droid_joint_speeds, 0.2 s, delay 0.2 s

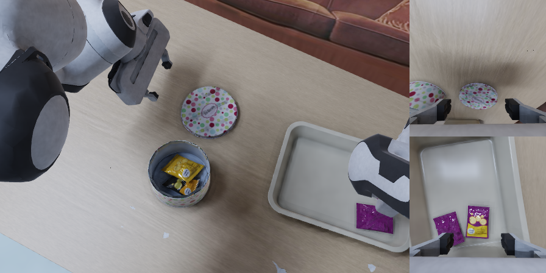R joints -15 31 12 -117 -14 147 -36, 595 -250 76, 1 -2 -100, 100 -3 1, 67. L joints 7 31 7 -113 -47 130 -5, 587 293 95, 7 -51 -85, 99 14 0, 78. Camera 173 -25 873, 38 19 -90, 44 -90 0

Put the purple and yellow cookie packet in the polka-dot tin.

[0.00, -0.01, 0.00, -0.01, 0.00, 0.00, 0.00, 0.11, 0.00, 0.00, 0.00, 0.00, 0.00, 0.00, 0.00, 0.01]
